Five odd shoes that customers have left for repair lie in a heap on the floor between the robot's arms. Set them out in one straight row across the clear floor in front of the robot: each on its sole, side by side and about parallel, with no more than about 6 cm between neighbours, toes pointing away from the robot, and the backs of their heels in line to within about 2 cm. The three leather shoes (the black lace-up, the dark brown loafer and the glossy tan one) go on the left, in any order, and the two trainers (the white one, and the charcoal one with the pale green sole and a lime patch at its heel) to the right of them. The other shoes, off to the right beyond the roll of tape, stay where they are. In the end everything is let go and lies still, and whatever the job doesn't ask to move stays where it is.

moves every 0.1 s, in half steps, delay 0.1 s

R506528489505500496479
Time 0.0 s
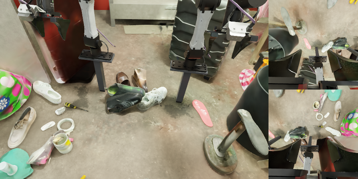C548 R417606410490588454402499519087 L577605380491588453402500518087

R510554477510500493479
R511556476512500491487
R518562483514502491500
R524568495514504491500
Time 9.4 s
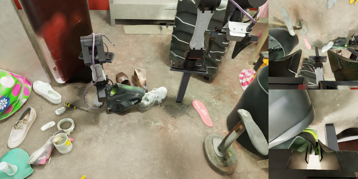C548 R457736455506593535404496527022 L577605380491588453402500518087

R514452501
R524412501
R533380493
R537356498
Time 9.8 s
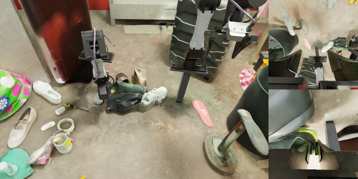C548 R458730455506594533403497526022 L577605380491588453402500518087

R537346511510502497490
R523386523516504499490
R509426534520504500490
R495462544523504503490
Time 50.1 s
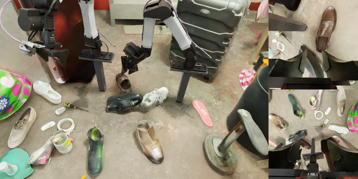C548 R411635403485592463407500538087 L483713476447577535582537543051

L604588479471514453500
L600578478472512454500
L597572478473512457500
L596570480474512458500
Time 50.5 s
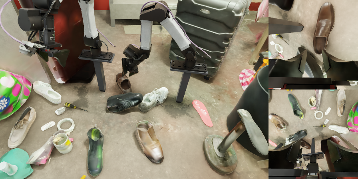C548 R411635403485592463407500538087 L484719477451580533585537538051

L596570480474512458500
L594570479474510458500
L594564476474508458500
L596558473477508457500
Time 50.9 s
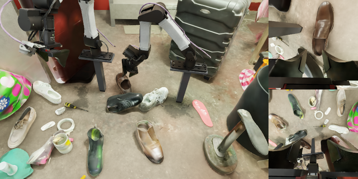C548 R411635403485592463407500538087 L484722479452581533586537534051

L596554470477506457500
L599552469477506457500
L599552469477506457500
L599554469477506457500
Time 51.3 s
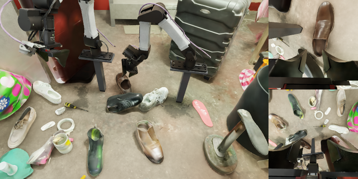C548 R411635403485592463407500538087 L484722479452581532586538533051

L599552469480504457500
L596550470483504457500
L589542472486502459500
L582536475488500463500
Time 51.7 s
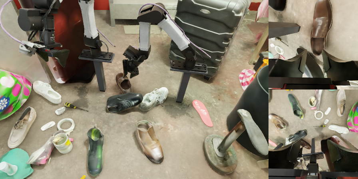C548 R411635403485592463407500538087 L486724479455584529588537530051

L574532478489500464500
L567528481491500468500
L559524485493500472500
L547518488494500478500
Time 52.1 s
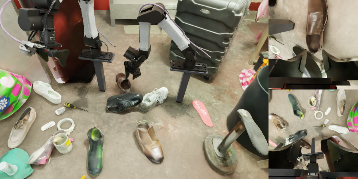C548 R411635403485592463407500538087 L490726477461588527591531529051

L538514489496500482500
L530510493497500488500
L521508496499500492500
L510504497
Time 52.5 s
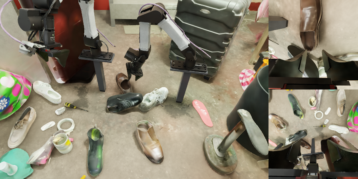C548 R411635403485592463407500538087 L495728476468591525593525528051

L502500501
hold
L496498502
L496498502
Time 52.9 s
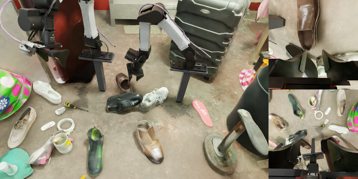C548 R411635403485592463407500538087 L496729475469592525593524528051

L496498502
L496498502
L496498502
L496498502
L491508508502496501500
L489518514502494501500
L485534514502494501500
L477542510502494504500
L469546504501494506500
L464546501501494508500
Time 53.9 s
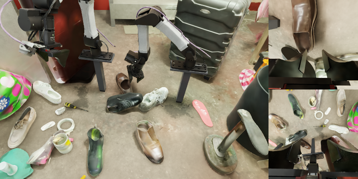C548 R411635403485592463407500538087 L497735476472593524594521528051

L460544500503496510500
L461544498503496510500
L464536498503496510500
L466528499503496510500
